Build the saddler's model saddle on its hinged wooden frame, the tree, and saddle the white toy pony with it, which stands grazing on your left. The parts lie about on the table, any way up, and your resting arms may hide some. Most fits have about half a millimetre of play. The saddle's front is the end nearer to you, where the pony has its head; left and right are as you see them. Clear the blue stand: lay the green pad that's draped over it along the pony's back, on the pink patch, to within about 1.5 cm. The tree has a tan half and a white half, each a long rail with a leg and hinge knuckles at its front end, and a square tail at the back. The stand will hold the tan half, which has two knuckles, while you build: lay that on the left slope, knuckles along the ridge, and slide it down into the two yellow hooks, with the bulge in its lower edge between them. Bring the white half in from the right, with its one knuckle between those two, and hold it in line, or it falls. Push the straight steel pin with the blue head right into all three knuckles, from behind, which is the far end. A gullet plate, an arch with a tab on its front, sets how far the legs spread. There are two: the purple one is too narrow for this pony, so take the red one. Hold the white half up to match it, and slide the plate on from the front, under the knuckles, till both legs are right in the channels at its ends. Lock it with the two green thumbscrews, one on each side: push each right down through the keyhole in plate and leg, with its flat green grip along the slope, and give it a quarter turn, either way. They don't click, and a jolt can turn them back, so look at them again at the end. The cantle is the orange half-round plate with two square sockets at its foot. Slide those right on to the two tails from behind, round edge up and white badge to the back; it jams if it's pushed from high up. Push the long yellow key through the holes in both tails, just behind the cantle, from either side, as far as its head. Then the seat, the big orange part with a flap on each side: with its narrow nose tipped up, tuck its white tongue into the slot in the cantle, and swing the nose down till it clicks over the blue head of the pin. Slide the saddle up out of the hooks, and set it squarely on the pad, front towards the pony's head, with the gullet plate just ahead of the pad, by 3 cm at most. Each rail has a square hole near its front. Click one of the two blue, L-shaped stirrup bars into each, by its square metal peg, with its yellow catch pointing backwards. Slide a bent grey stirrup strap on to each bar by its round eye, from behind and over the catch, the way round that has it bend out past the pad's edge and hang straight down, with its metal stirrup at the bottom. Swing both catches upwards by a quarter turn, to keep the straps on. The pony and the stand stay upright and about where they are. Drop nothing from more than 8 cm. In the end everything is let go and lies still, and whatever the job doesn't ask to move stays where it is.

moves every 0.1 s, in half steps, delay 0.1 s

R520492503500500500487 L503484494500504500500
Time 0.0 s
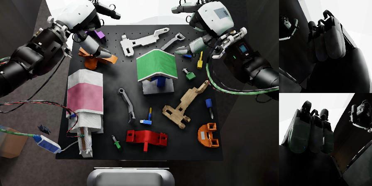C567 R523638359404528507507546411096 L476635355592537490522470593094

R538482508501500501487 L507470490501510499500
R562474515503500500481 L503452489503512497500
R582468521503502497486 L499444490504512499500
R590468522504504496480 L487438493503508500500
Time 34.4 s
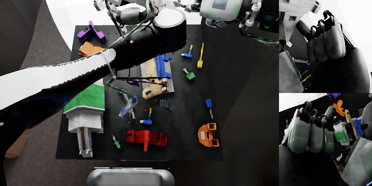C567 R536627364459590512587543475054 L482613358439578509525508596023

L520490478499526551490
L525492476499526551490
L532500475500526550490
L536508474502526548490
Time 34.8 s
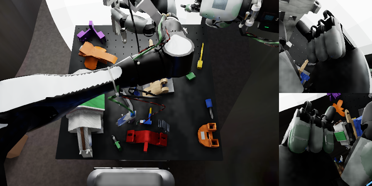C567 R536627364459590512587543475054 L485609355417551522537520591023

L533536477501522538490
L527562479501518527490
L513574488498510513490
L504576493497504506490
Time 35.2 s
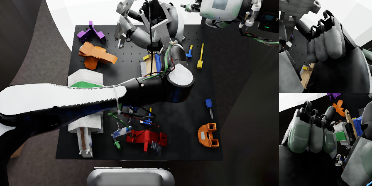C567 R536627364459590512587543475054 L490616351411530534543528586022

L500560497
L500546497
R496488482494498500496 L500524497
R494476462487496498500 L501510499
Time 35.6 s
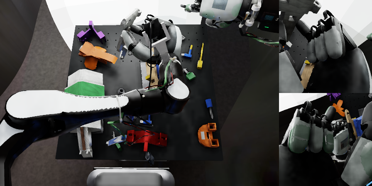C567 R536627364459591511587542474054 L490627350411530535544530585022

R493456440484496498495
R497442431484498498500
R487438432482502495492
R473438437479504495493
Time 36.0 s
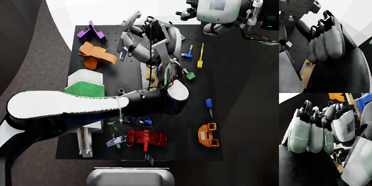C567 R532622351461592495589536471052 L490627350411529535544530585022

R454438458482504495489
R437438472483504497492
R417434497483508497490
R399428516483512497493
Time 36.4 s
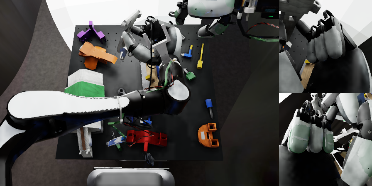C567 R525613343463591479588526459039 L490627350411529536544530585022

R389436540490510498490
R384448556494508500493
R393474553494506500500
R403492546496504498500
